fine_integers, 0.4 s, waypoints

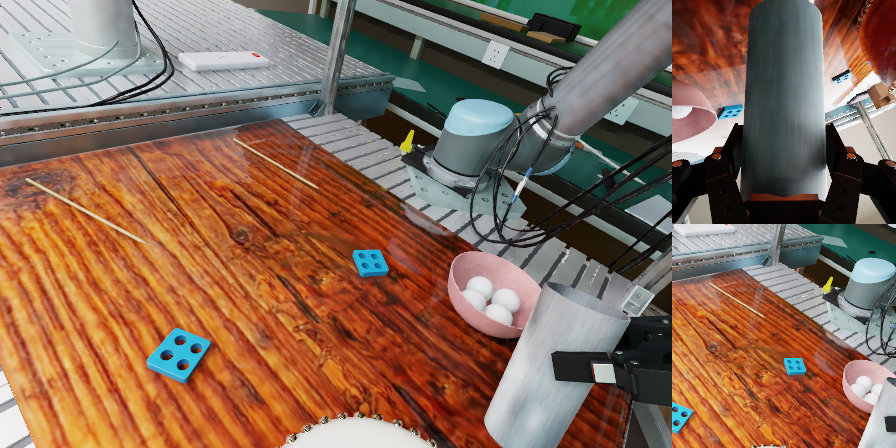R 439 302 124, 28 -75 -60, 93 5 37, 64. Camera 753 242 364, -66 -45 -60, -67 71 21
43904,30152,12435,16791,14921,-4031,6394

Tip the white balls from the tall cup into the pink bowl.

44634,31125,10435,12257,17967,-7149,5411
